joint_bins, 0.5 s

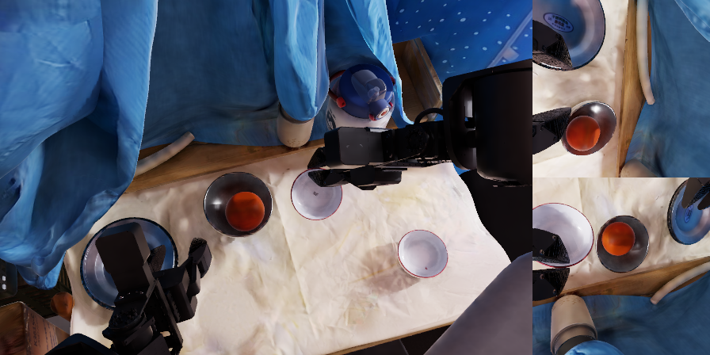R joints -59 -62 78 -126 -43 48 6, 444 -134 136, 43 40 -81, 89 -34 30, 4. L joints 3 27 -10 -130 67 63 38, 420 114 124, 63 -30 -71, -25 -95 18, 49. Camera 174 78 880, 36 -17 -92, -42 -91 0

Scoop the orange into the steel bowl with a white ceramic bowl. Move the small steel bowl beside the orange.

136 113 126 153 107 108 163 0 128 128 128 128 128 128 128 138
